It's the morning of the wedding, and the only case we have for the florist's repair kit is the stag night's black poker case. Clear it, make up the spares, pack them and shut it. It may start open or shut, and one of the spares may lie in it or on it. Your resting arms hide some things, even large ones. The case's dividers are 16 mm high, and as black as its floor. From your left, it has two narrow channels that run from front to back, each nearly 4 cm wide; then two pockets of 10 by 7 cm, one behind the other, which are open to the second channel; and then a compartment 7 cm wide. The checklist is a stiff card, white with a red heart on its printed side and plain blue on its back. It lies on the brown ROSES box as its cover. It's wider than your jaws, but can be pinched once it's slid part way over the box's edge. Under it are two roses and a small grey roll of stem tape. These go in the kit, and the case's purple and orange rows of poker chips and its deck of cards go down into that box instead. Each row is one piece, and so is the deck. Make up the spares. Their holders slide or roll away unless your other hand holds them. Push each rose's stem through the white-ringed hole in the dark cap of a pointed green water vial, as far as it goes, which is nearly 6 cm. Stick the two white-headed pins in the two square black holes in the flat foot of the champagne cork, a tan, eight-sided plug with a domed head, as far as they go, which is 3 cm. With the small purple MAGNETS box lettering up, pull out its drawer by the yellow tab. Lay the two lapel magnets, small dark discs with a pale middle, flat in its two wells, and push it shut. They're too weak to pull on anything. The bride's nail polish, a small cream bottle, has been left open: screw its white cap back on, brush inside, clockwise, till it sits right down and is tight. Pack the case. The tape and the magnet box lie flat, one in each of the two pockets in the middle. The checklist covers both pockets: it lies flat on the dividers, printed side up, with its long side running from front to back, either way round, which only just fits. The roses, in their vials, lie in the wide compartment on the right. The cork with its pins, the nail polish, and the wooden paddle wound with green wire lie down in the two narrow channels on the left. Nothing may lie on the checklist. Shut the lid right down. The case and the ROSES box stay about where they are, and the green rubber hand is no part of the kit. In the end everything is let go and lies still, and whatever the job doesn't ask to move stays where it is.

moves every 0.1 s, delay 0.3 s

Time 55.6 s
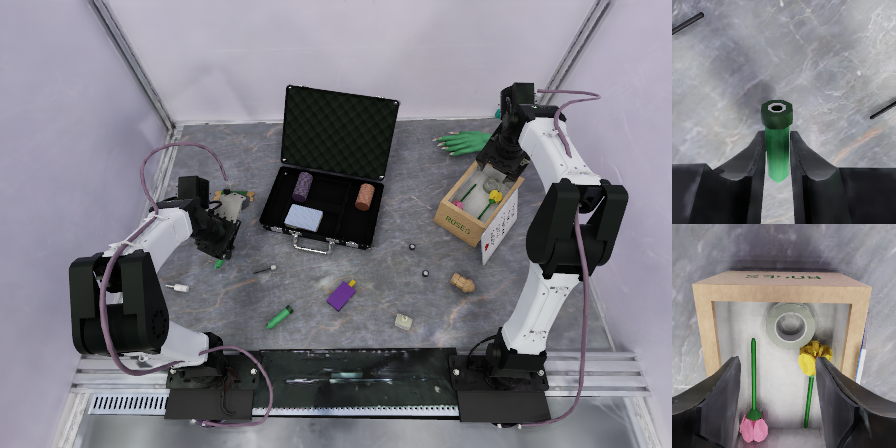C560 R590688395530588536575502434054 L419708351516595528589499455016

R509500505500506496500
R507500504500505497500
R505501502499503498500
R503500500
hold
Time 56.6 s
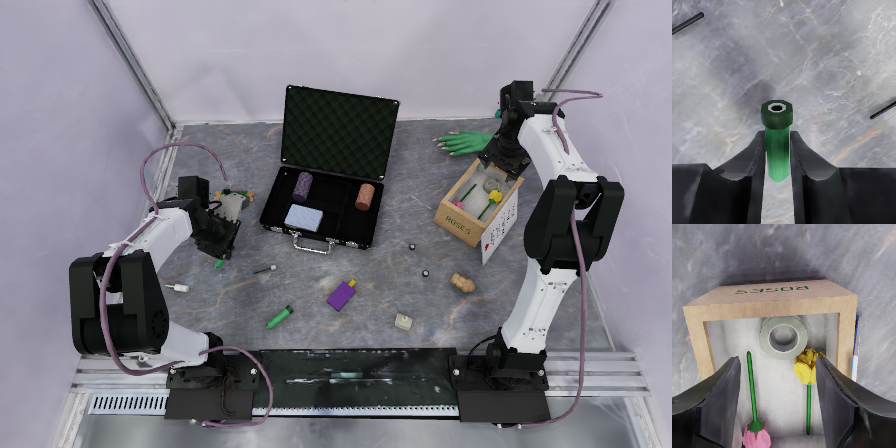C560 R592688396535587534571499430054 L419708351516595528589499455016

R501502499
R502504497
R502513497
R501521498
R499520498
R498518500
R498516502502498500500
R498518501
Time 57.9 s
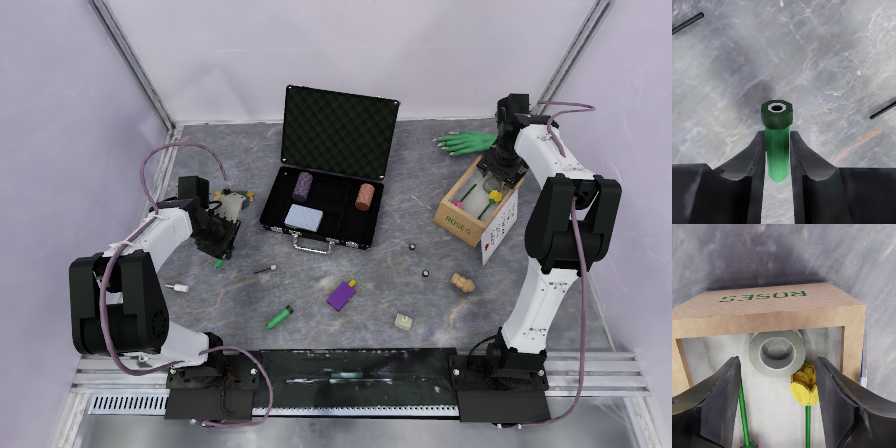C560 R593696395536587534570499429054 L419708351516595528589499455016

R498517498
R498516497
R498513497
R498511498
R498509498
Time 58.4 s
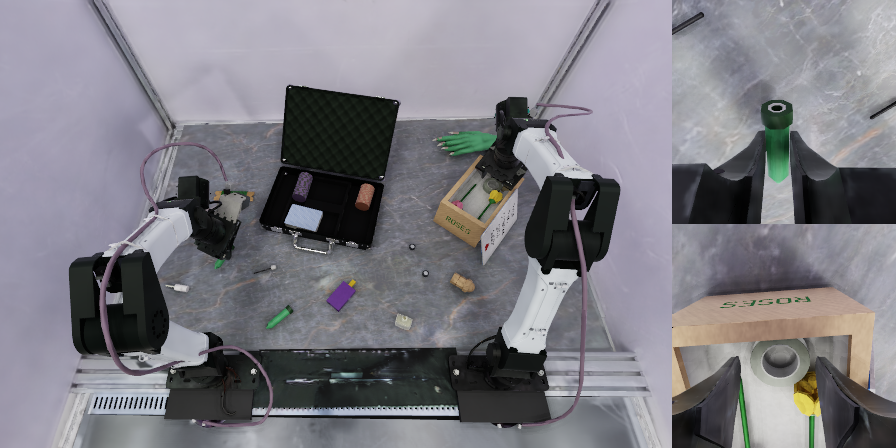C560 R593698396536587535570499429054 L419708351516595528589499455016

R498509497
R498510497
R498508497
R498504499
R498502500
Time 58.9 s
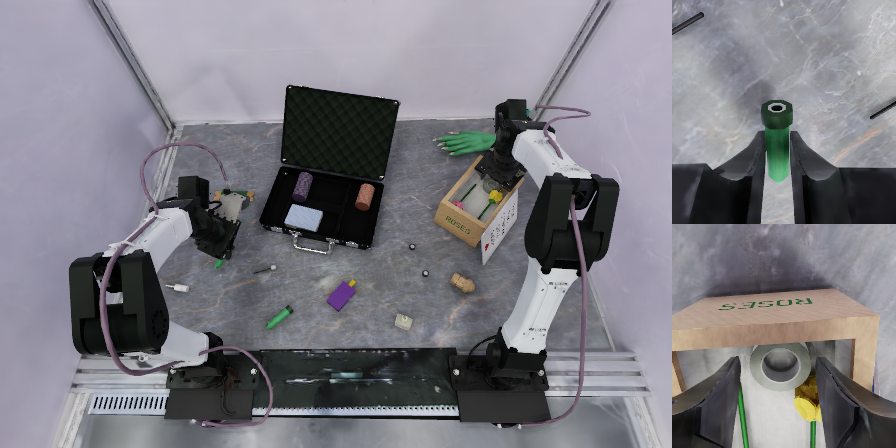C560 R593700395536587534570499429054 L419708351516595528589499455016

R498501501
hold
hold
hold
R499500500500500501460
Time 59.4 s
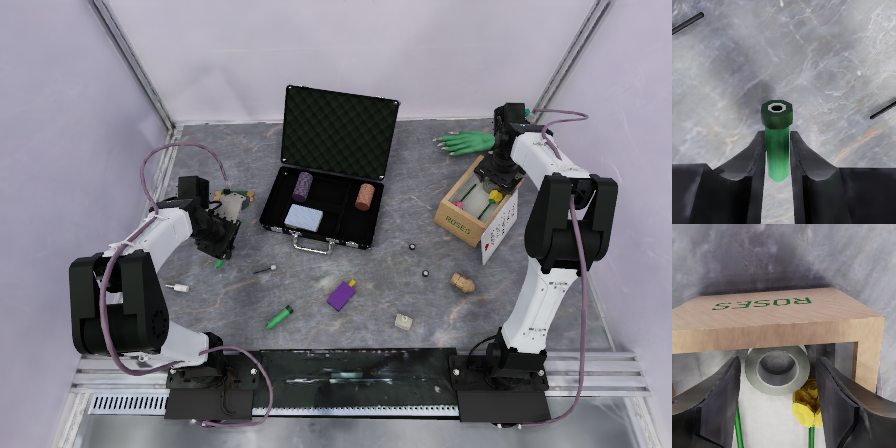C560 R593701395535587534571499430055 L419708351516595528589499455016

R500500500500500501460
R500500500500500501460
R499499500500500500460
R499499500500500500460
R499499500500500500460
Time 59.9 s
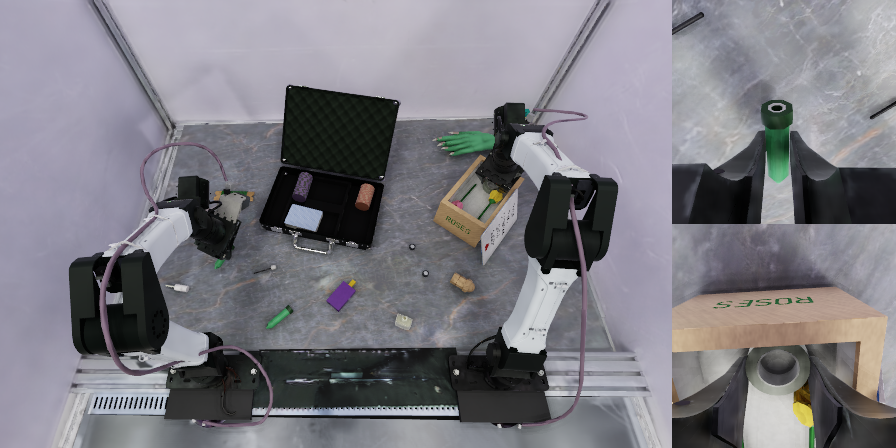C560 R593701395535587535571499430043 L419708351516595528589499455016

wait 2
R500493499
R500486499
R499469498
R499451498
R500442500
R500441498
R490459494500498500490
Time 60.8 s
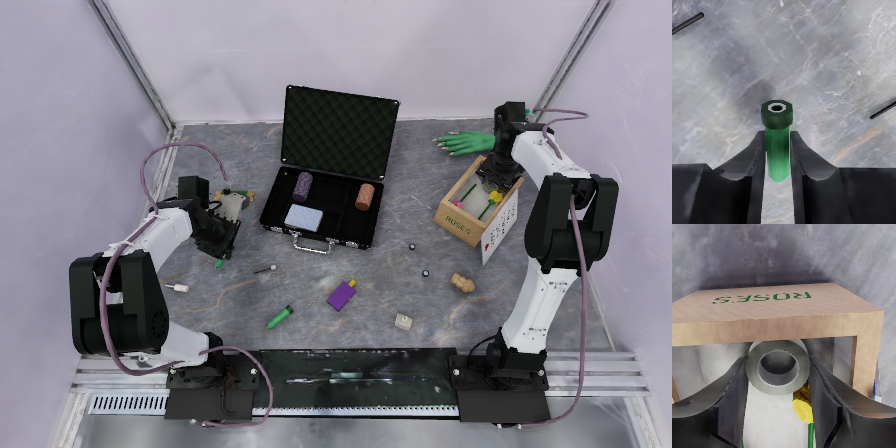C560 R593697395534588533572499430043 L419708351516595528589499455016

R480474491500494500490
R467485492500490500490
R454486495502486500490
R448484496503483500490
R462481497504488500490
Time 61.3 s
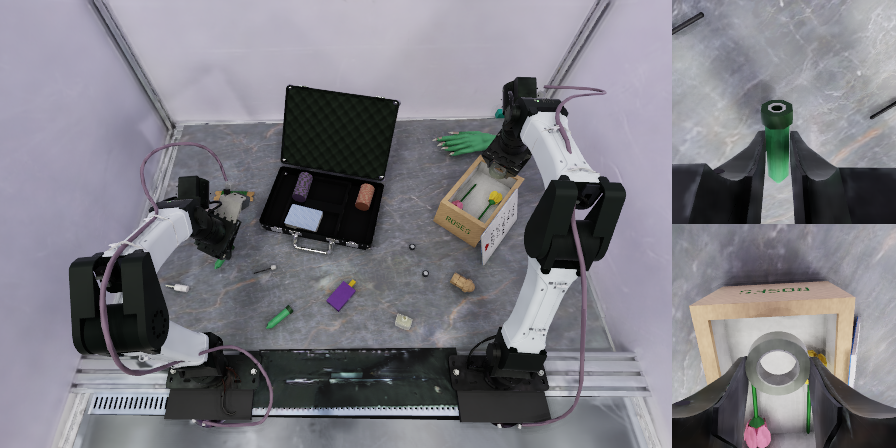C560 R590687396533588535573499432043 L419708351516595528589499455016

R466479500506488500490
R465479501507488499490
R458480502508485499490
R462479502507487500490
R461479502507487500490
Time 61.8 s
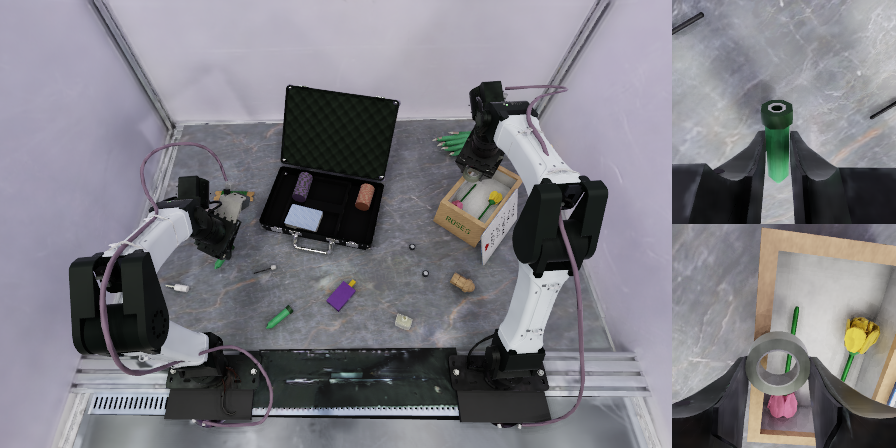C560 R574688395527589538584498445043 L419708351516595528589499455016

R462479503507487500490
R457479504508485500490
R463479504508487501490
R460479505508487501490
R461480506508487501490
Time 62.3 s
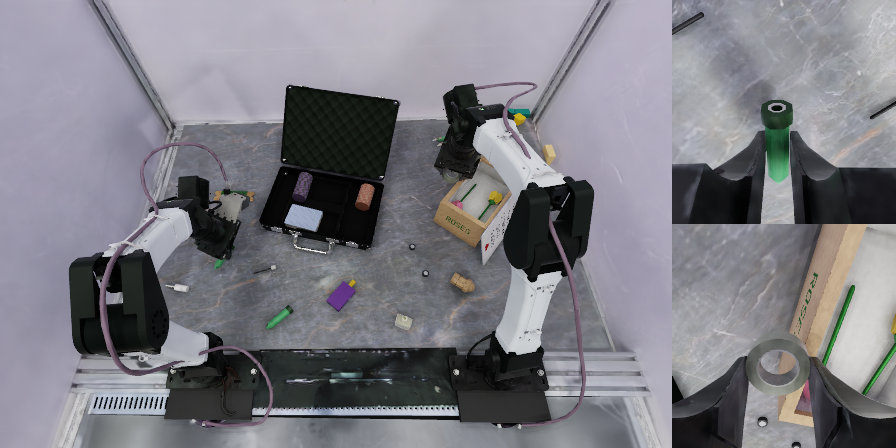C560 R559687395520588543592499460043 L419708351516595528589499455016

R456480506508486501490
R461480507508488501490
R459481509507487502490
R459484510507487502490
R453487510506485501490
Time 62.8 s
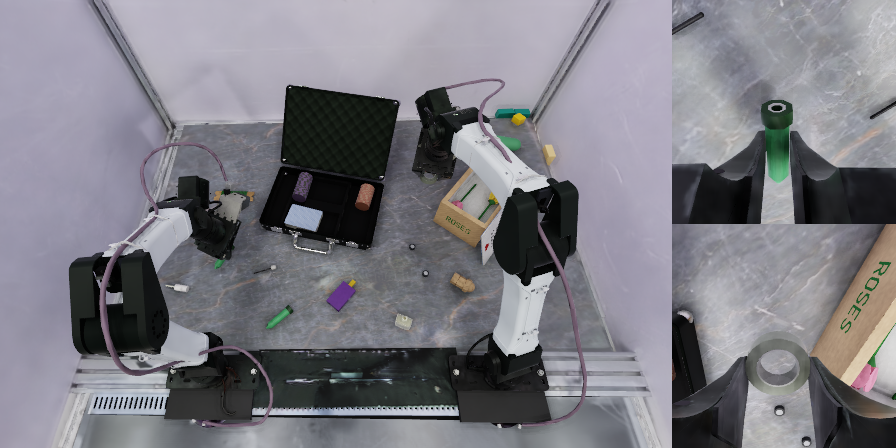C560 R544686394512587548597500477043 L419708351516595528589499455016

R460491507505488501490
R458492507505487501490
R458491507505487501490
R453489509506485501490
R459489507505487501490
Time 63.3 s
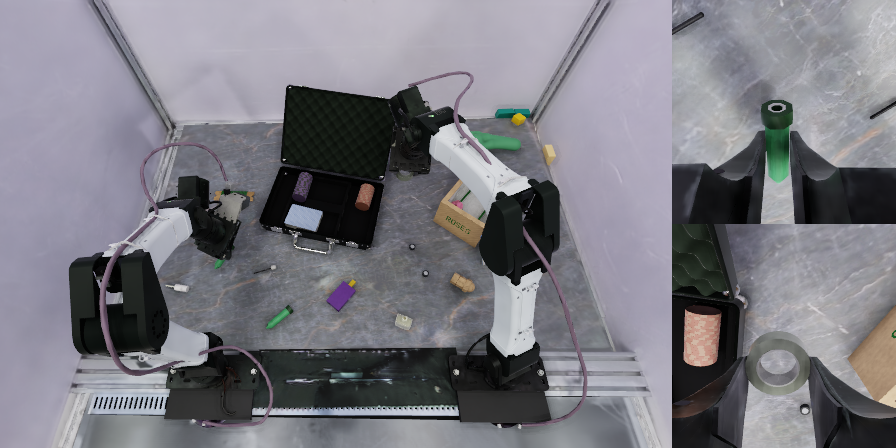C560 R529685395503586551600501492043 L419708351516595528589499455016

R458495505504486501490
R459499505504486501490
R455503506505484501490
R462501505505487502490
R460502505505486502490
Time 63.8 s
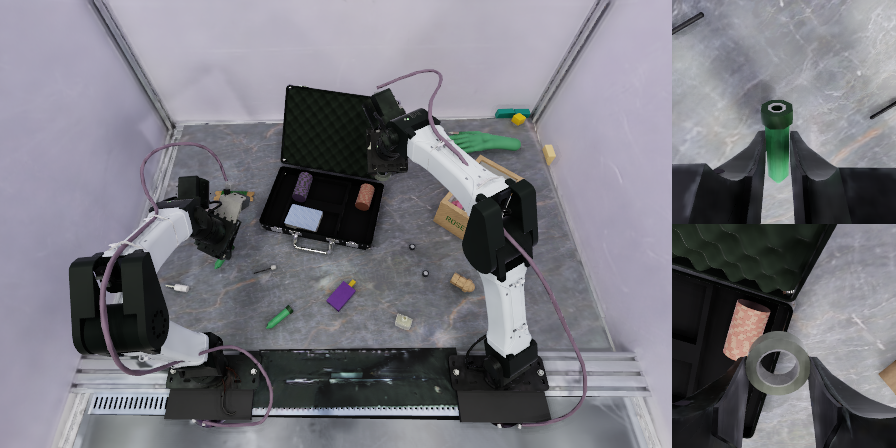C560 R515686397495585553600501507043 L419708351516595528589499455016

R458501508506485503490
R452503510507483503490
R459501508506486503490
R459502506506486503490
R462499506506487503490
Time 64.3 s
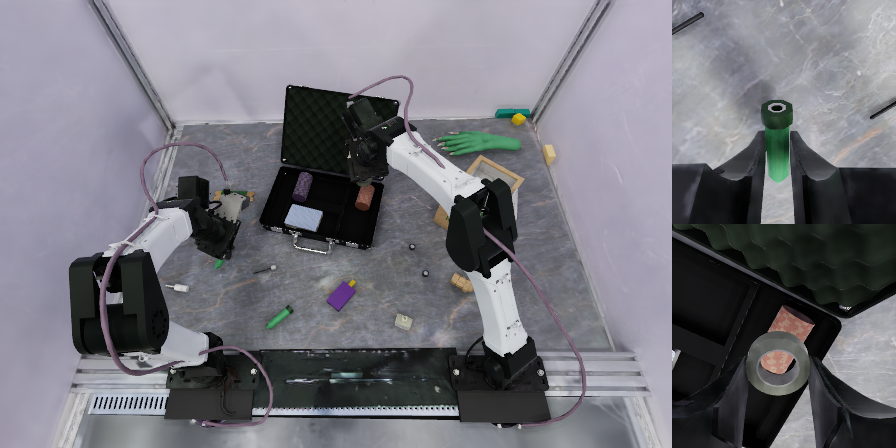C560 R502692397486585552597501524043 L419708351516595528589499455016

R463497508507488504490
R464497508506488503490
R468496506506490503490
R475493506505492503490
R480492504505493503490
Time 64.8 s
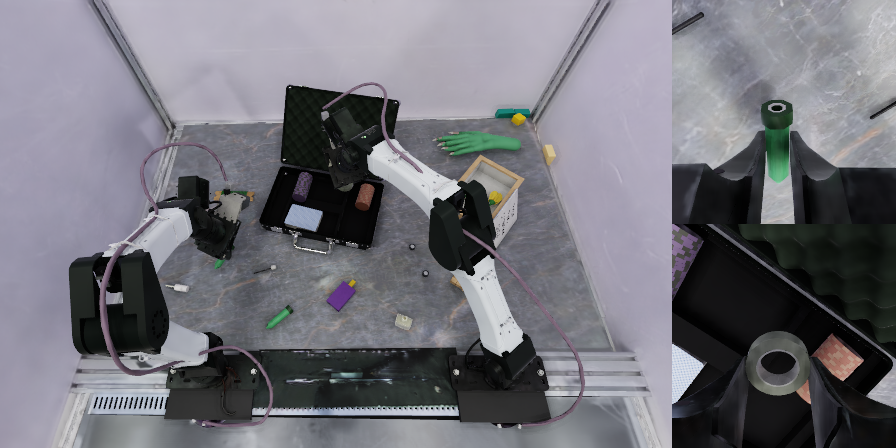C560 R491698397479584550592501538043 L419708351516595528589499455016

R481490505505494503490
R480491505505494503490
R479491505505494503490
R479493503504494503490
R480493503504495503490
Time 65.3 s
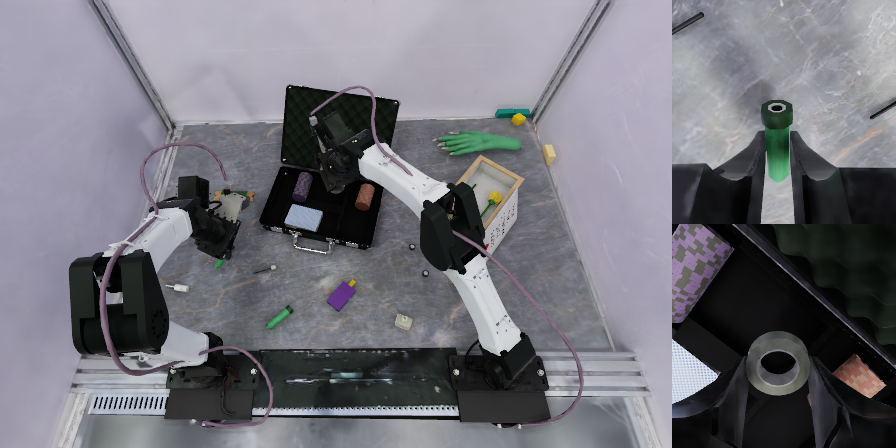C560 R486700398475583549590501545043 L419708351516595528589499455016

R483491504504496503490
R486490503504497503490
R488489503504497503490
R489488503504498503490
R489488503504498503490
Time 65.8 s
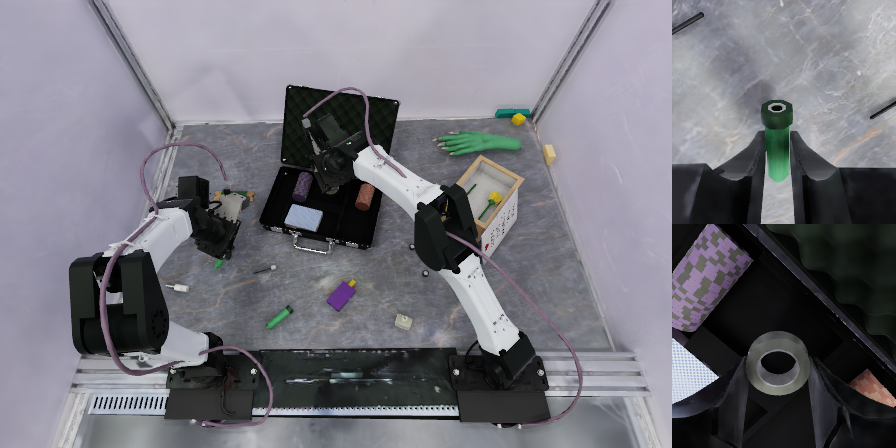C560 R483701398473583549588501548043 L419708351516595528589499455016

R490488503504498503490
R490488503504498503490
R492490503503499502490
R496492502
R499495502
R502502500
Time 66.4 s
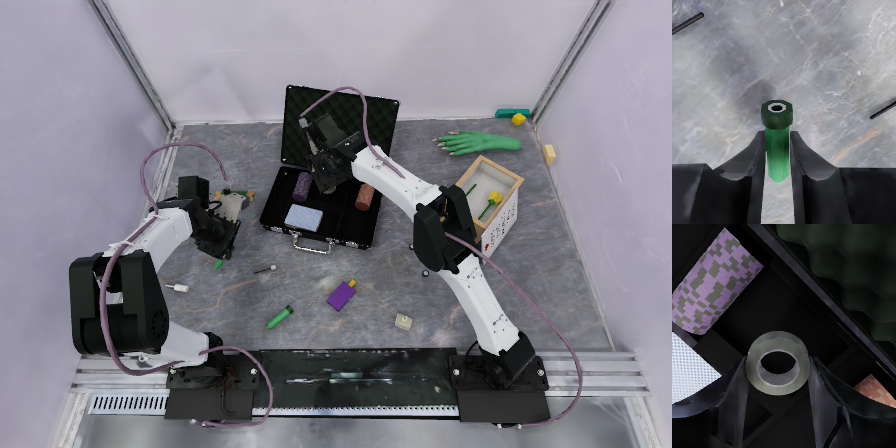C560 R481700398470581550587501550043 L419708351516595528589499455016

R503503499
R503503499
R503503499
R503503499
R503503499
R503503499
R503503499
R503503499
R503503499
R502503499
R502503500
R502502500
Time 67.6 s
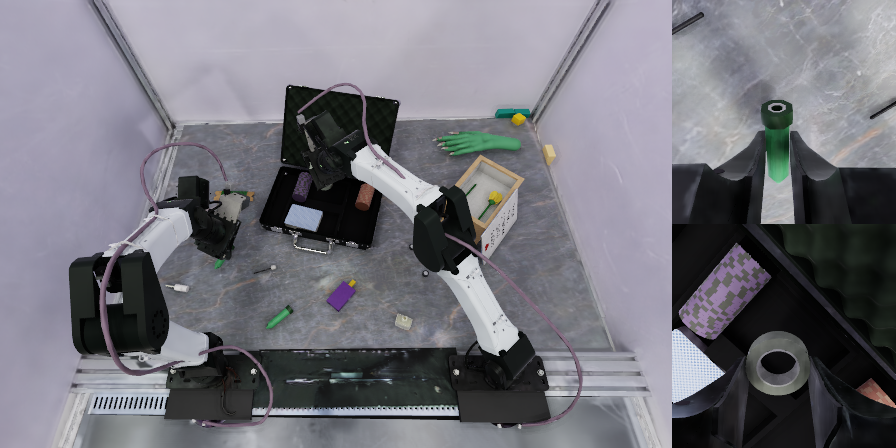C560 R479698399469580551586501550043 L419708351516595528589499455016

R502502500
R501502500
hold
R501504502
R501507505
R501515504498500498490
R499522503497500498490
R498516502
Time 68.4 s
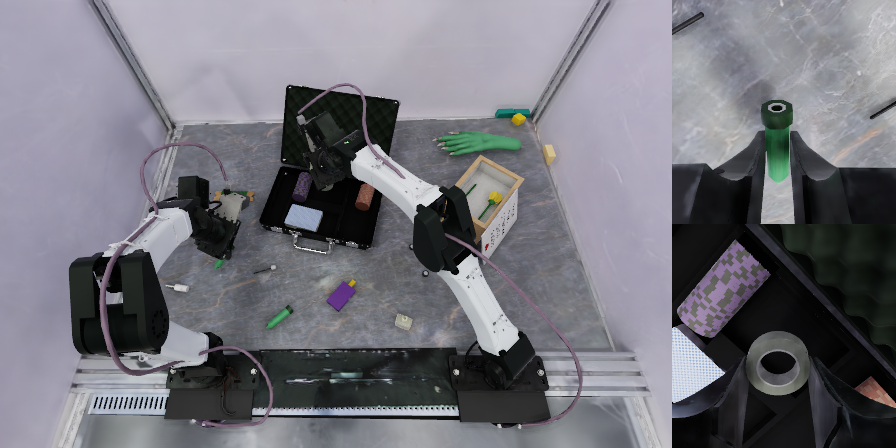C560 R480698398470581551587501550043 L419708351516595528589499455016

R498511502
R497503504501500501490
R496503504
R496505504501500501490
R496507504
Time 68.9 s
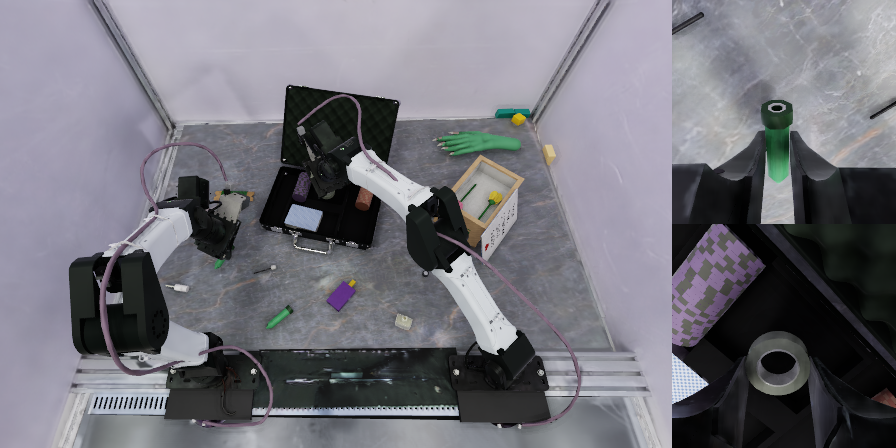C560 R480707398473584547587500550043 L419708351516595528589499455016

R497507504
R497507504
R497506504
R497507504
R496503504
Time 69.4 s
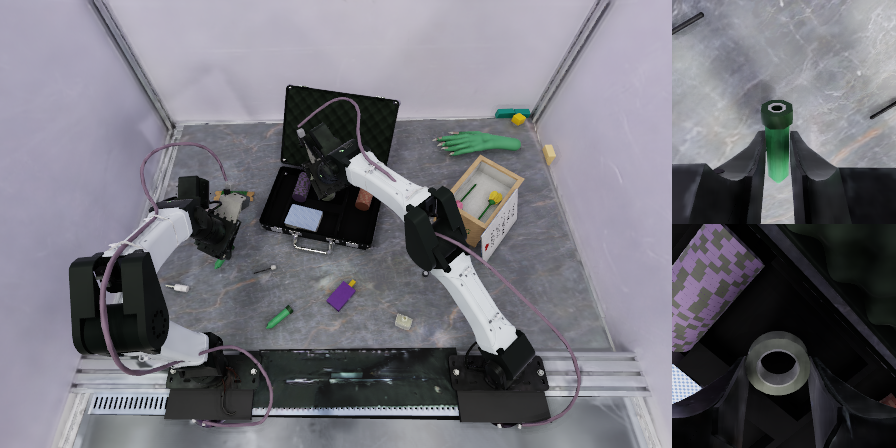C560 R480710398473585546587500550043 L419708351516595528589499455016

R496499505
R496498505
R497498504
R497499503
R497499503
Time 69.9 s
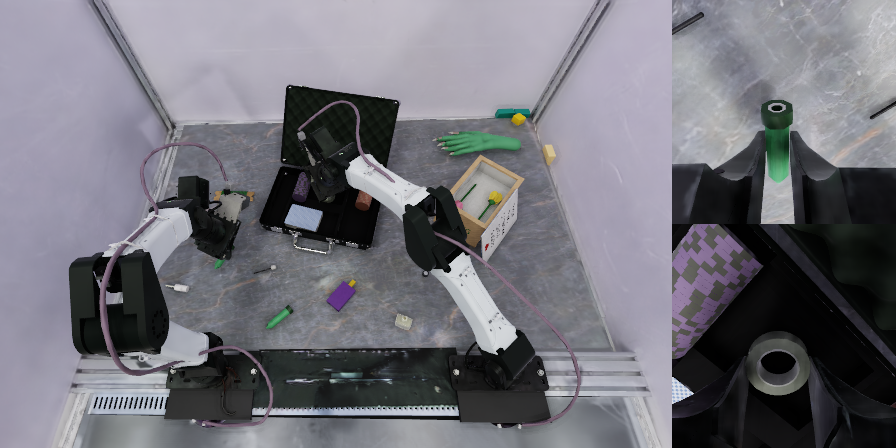C560 R480712398473585546587500550043 L419708351516595528589499455016

R497499503
R498498503
R499498502
hold
hold
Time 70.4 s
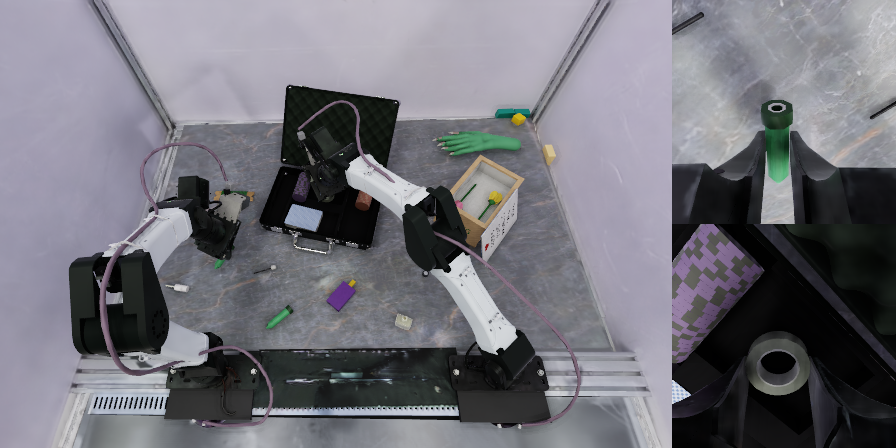C560 R480712398473584547587500550043 L419708351516595528589499455016

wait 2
R500499500499500499514
R500499500499500499513
R500499500499500500513
hold
R501499498
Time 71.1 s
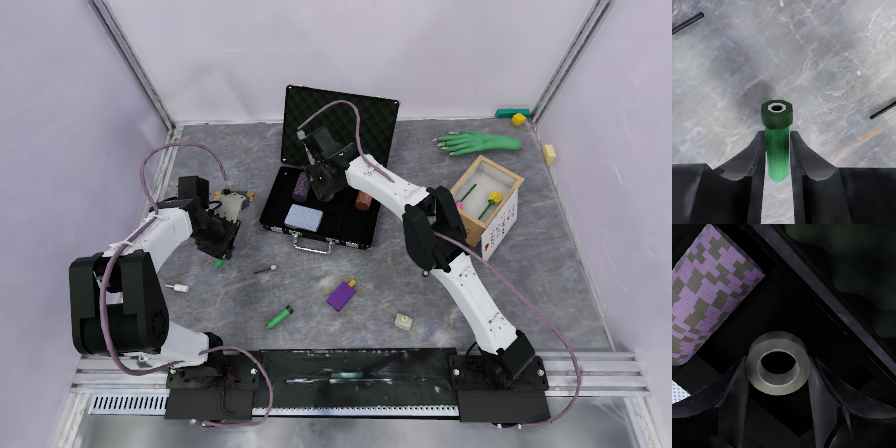C560 R479712399472583548587500550054 L419708351516595528589499455016

R501498499
R501498499
R500493500
R499489500
R499475500503500503500
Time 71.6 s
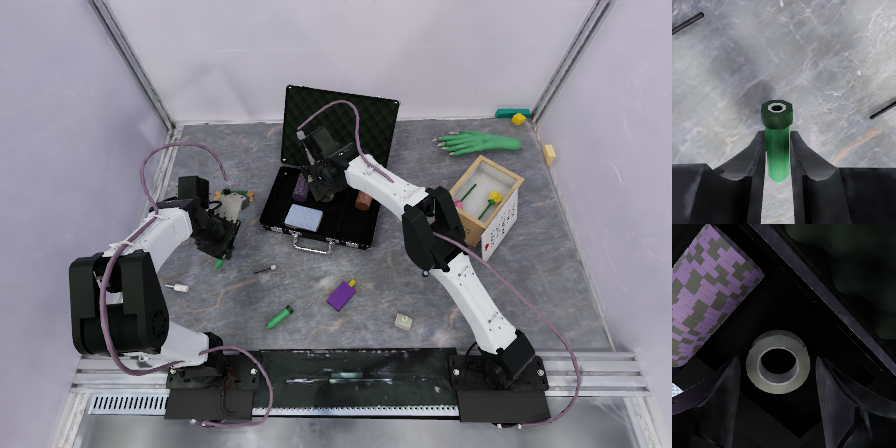C560 R480712399473584547587500550055 L419708351516595528589499455016

R499465501506500505500
R499461500507500506500
R498450502510500508500
R501450503510495508500
R506458502508489507500
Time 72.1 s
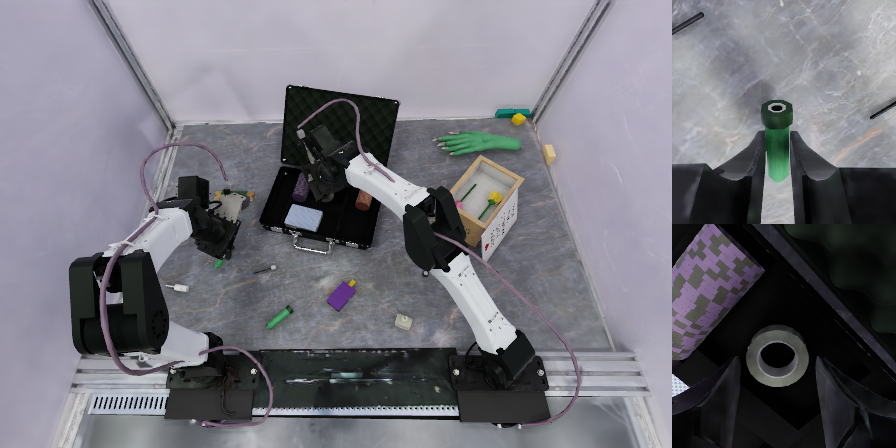C560 R481711398473585546587500550055 L419708351516595528589499455016

R515469500506482504523
R523478498504476503523
R527482495503472502517
R525480493503469502500
R522476492504467503500
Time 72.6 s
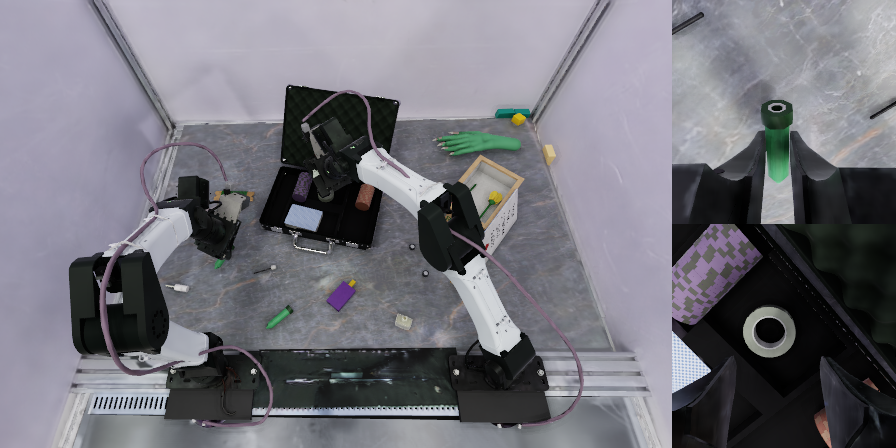C560 R486703397466582546581500559077 L419708351516595528589499455016

R518476490504467503500
R512479488503473503500
R511482486502476502500
R509485485501478502500
R509486484500480501500
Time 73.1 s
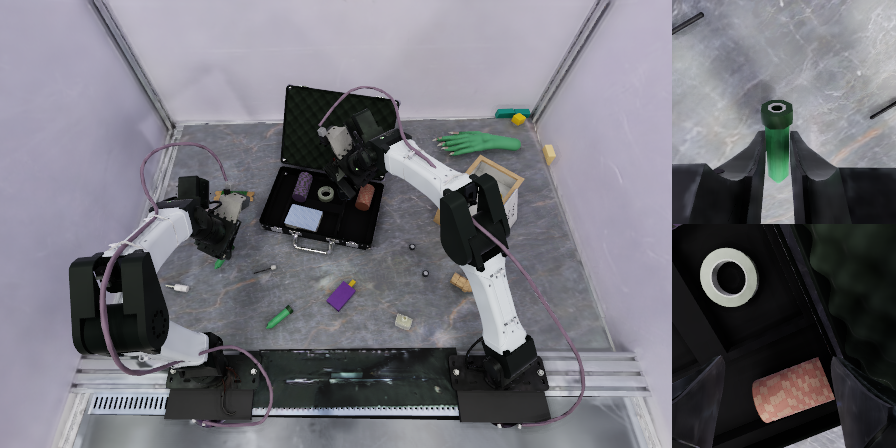C560 R498702397455583533560501580078 L419708351516595528589499455016

R510485486500483502500
R508484489501486502500
R506483490501487503500
R505482490502487503500
R505481490501486503500
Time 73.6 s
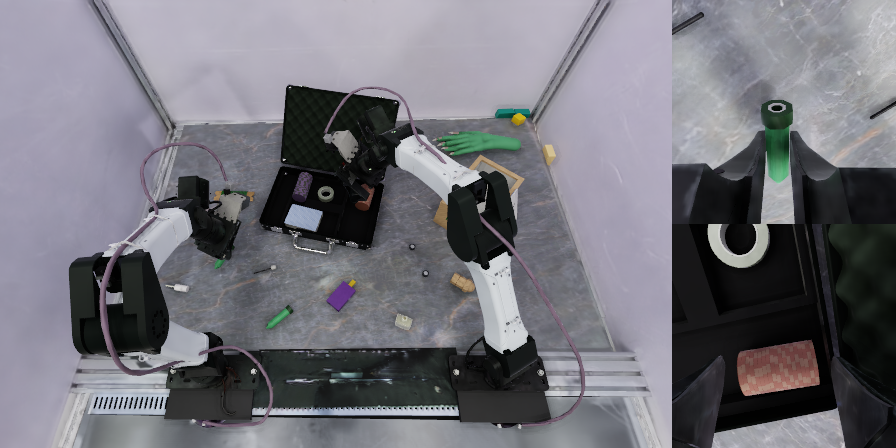C560 R502703394451584522544501590078 L419708351516595528589499455016

R504481491502487503500
R501480493502490503500
R498479496502493504500
R495479496502495505500
R494479497502496505500
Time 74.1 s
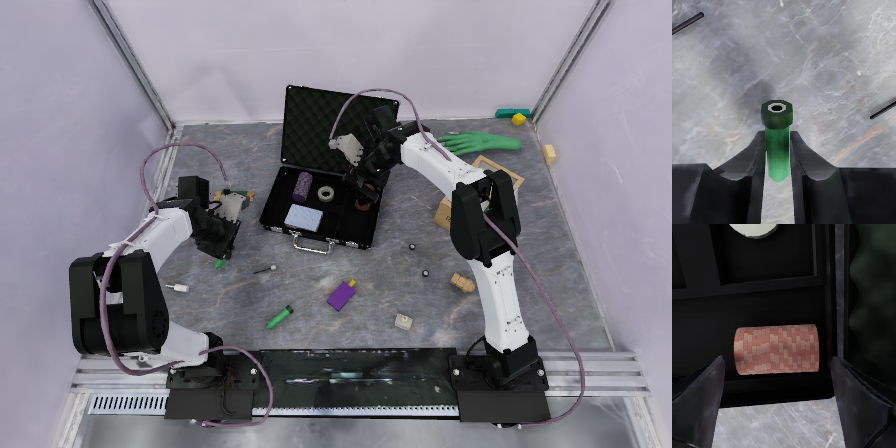C560 R506703392450585515533502594078 L419708351516595528589499455016

R495482497502497505500
R496482497502498504500
R496483498502498504500
R497484499502499503500
R498490499
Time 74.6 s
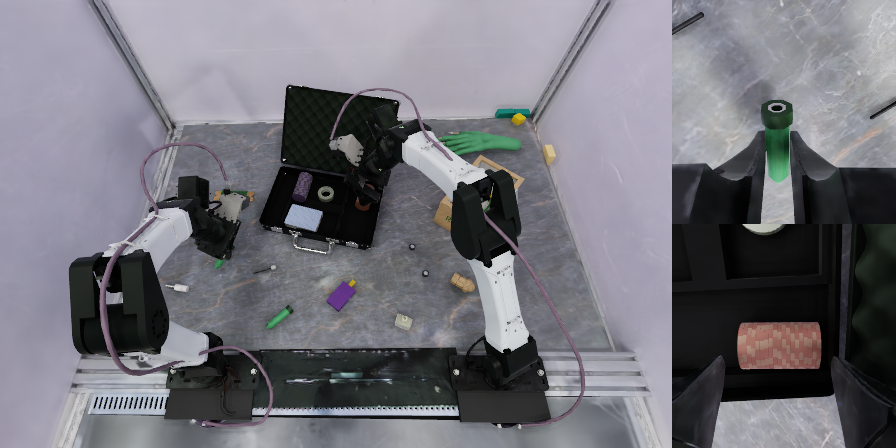C560 R505702392449585514530503595078 L419708351516595528589499455016

R500497500
R501503500
R501505500
R501505500
R501504500
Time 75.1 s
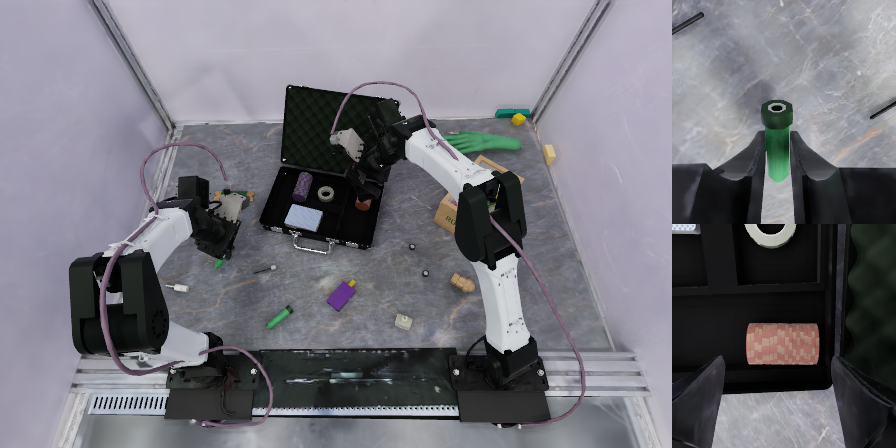C560 R504697391446583515529501596078 L419708351516595528589499455016

R500504500
R500504500
R500504500
R500504500
R500504500
R500504500
R501504500
R500504500
R500504500
R500503500
R500503500
R502507502
R504510505
R504516505
R503521504
R502523504
R502523503
R502523502
R501521502
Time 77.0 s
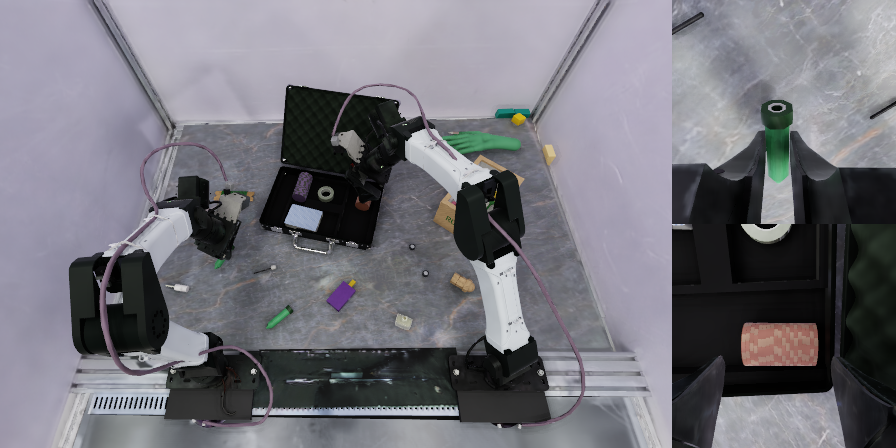C560 R505700392446583515530502596078 L419708351516595528589499455016

R501520502
R501517502
R502517502
R502517501
R502517500
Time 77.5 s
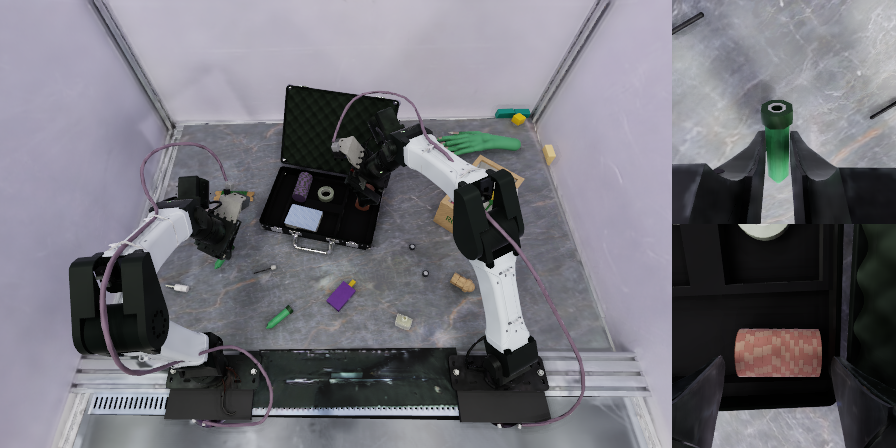C560 R505705392446583515530502596078 L419708351516595528589499455016

R503517499
R504516497
R504516496
R504516496498499498500
R504516496498499498500
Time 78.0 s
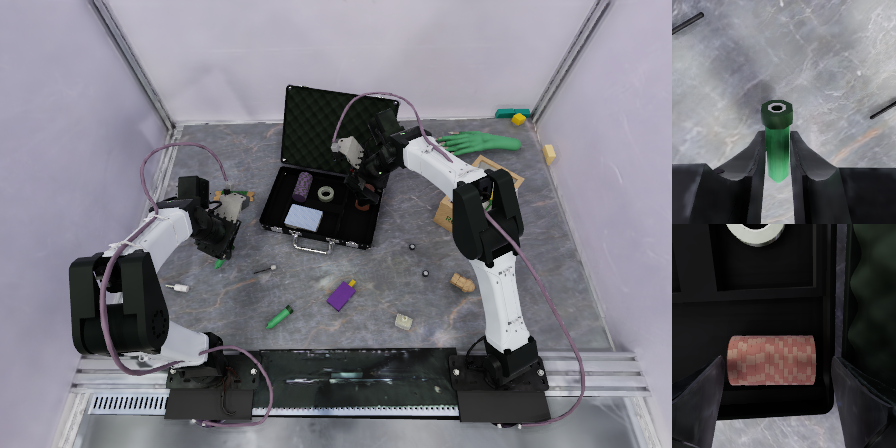C560 R504705394445582517529500596078 L419708351516595528589499455016

R505516495498499498500
R505516495497500498500
R505515494497500498500
R505515494496500498500
R505515494496500498500
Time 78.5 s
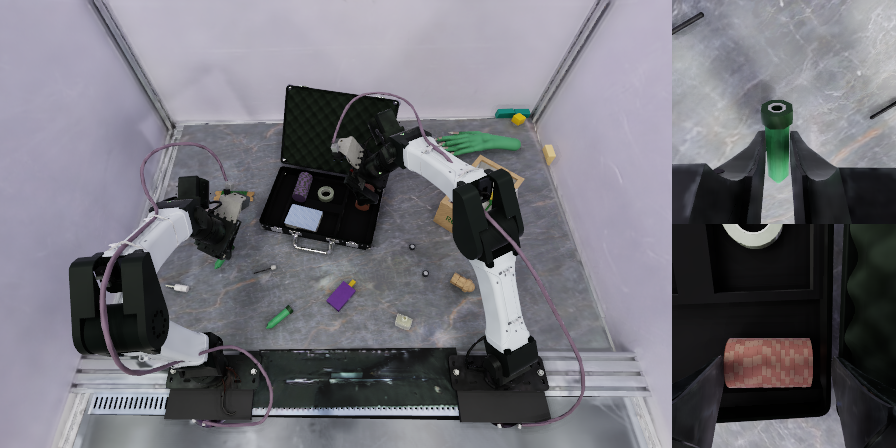C560 R504705394445581518529498596078 L419708351516595528589499455016

R505504494496500497500
R505493494496500497500
R505483494496500497500
R504472494496501498500
R503473494496501498500
R501476498
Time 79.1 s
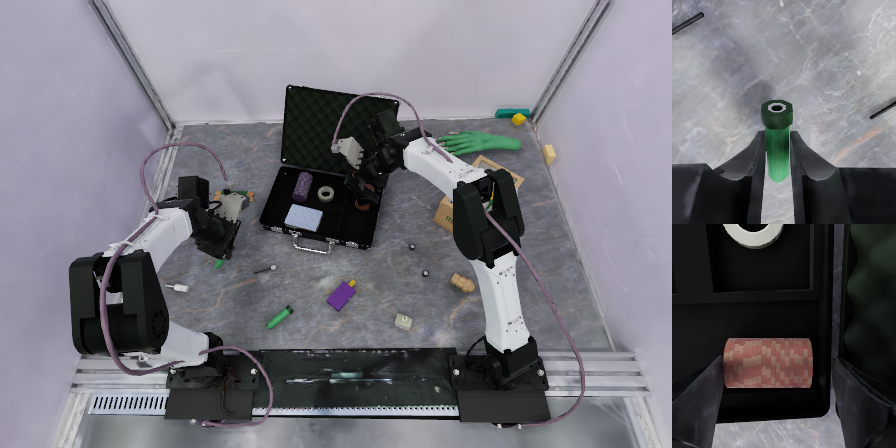C560 R505705394445582517528498596078 L419708351516595528589499455016

R500481501
R499485502
R498485503
R498484505503501502500
R498485505503501502500
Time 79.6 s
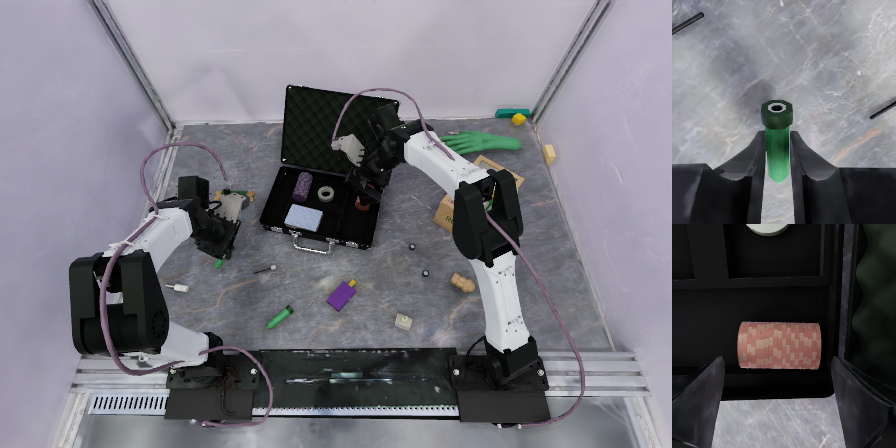C560 R506702391448584513528503596078 L419708351516595528589499455016

R498489503
R499490503
R499491502
R499493501
R500493501
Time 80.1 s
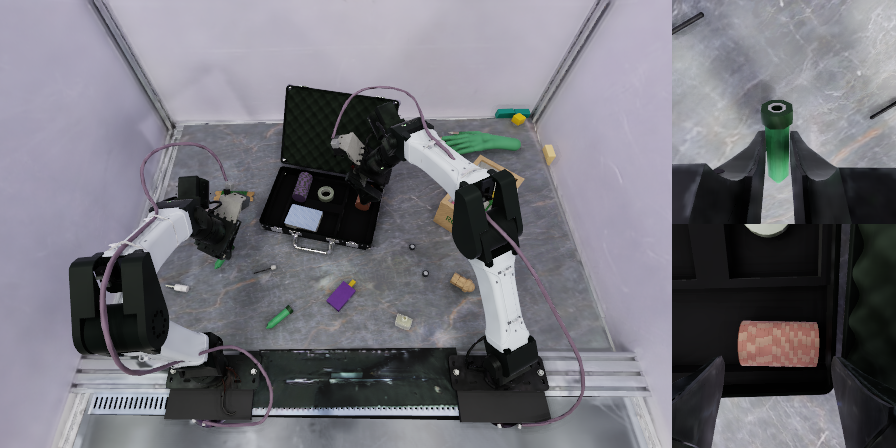C560 R506701392447584514528502596078 L419708351516595528589499455016

R500493501
R500494501
R499494501
R499494501
R499494501
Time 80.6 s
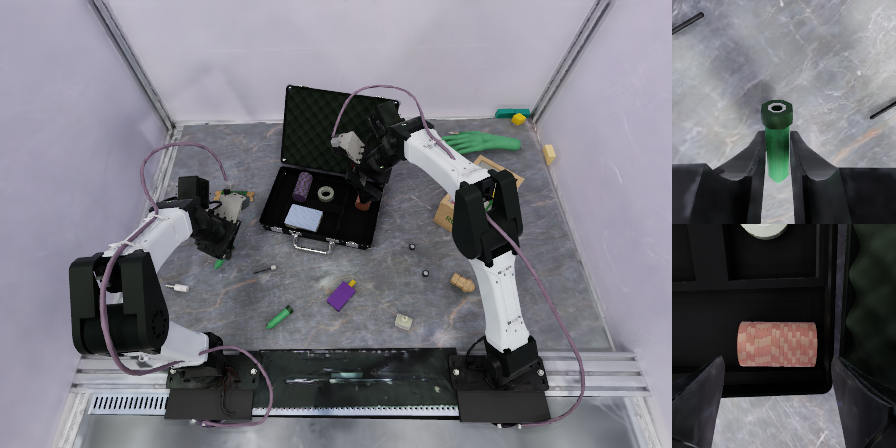C560 R506700392447584514529502596078 L419708351516595528589499455016

R499495501
R499497500
hold
hold
hold
hold
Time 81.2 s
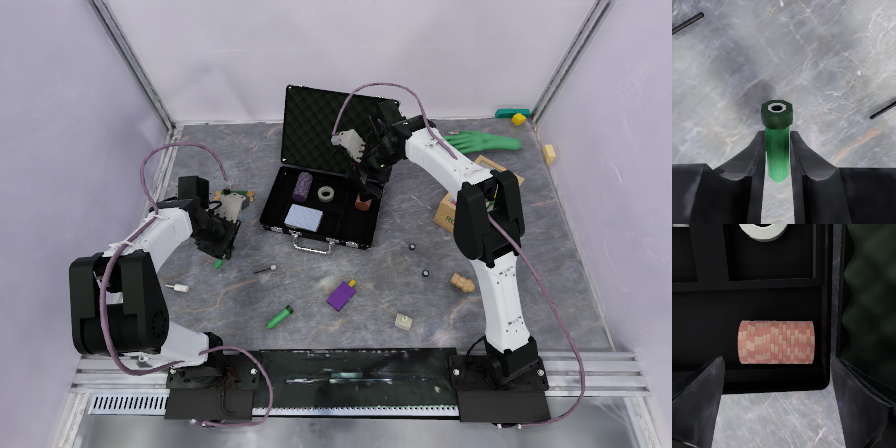C560 R506699393447583515529501596078 L419708351516595528589499455016

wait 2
R499509500
R499516499
R500522498
R501525495
R500522496499499499500
R499518498
R499517498
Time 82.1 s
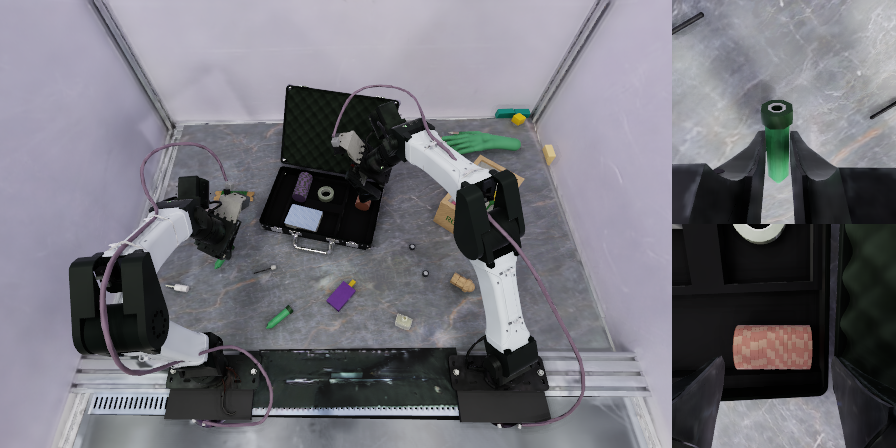C560 R505702393446583516529501596078 L419708351516595528589499455016

R501517497
R502518496
R502519496
R501519496
R501518495
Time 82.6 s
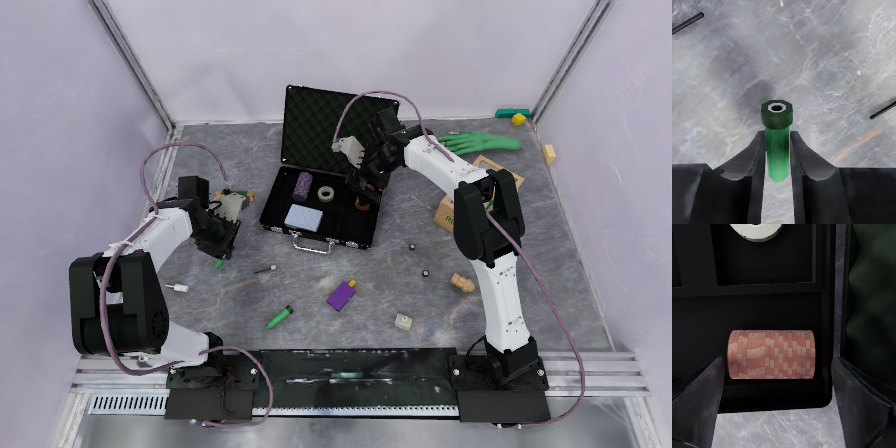C560 R505705393446582517529500596078 L419708351516595528589499455016

R502517495497499499500
R502517494497499498500
R503516493496499498500
R501516492496499498500
R503516493496499498500
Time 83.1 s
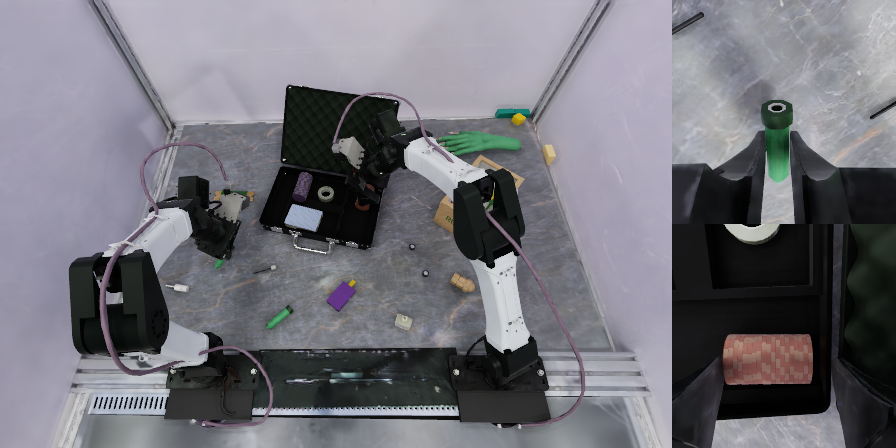C560 R505705394445582518529498596078 L419708351516595528589499455016

R502516493496499498500
R503516493496499498500
R502515493496499498460
R503515493496499498460
R502515491495499498460
R503513490495499498460
R502513490495499498460
R503513491495499498460
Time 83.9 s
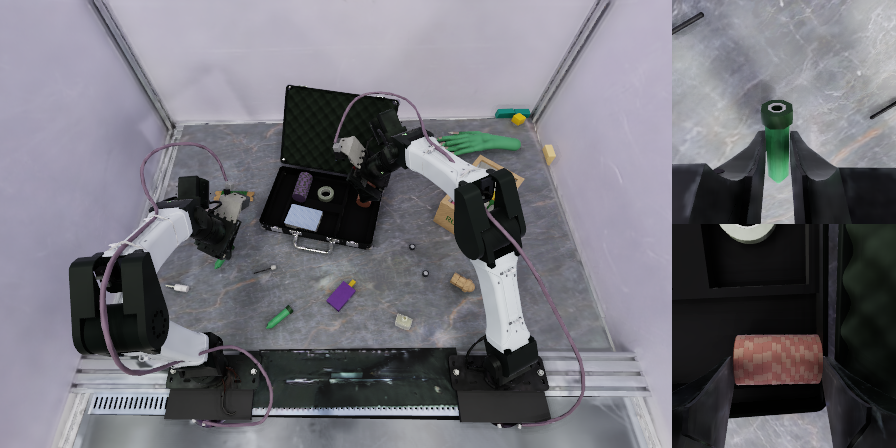C560 R505705395445581519529497596063 L419708351516595528589499455016

R503513491495499498490
R503513491495499498490
R503508490495500498490
R503504489495500498490
R502489487495500498490
R502475485495499498490
R501466485495499498490
R500457487497500499490
R497460495
R497465499
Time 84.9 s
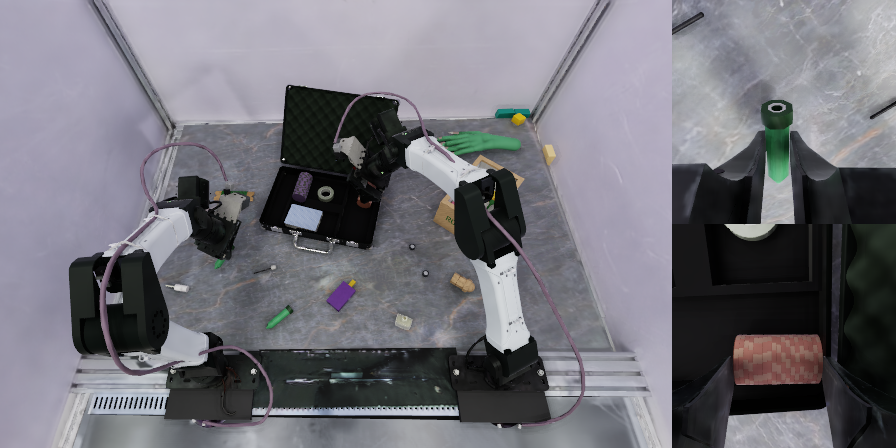C560 R507705392447583515529502596063 L419708351516595528589499455016

R498469502504501501490
R498469503504501501490
R498469503504501502490
R498470504504501502490
R498473505505501502490
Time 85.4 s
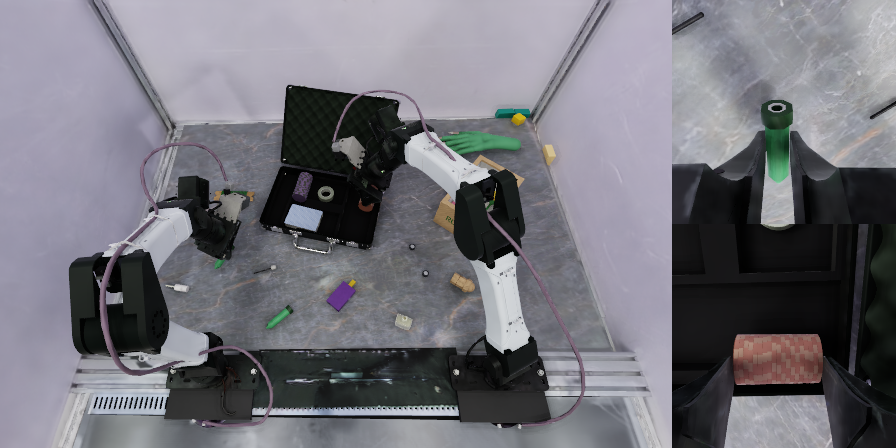C560 R506702390447584511528505596063 L419708351516595528589499455016

R498477505505501502490
R497482506505500502490
R496489506504500502490
R497498505
R498504502
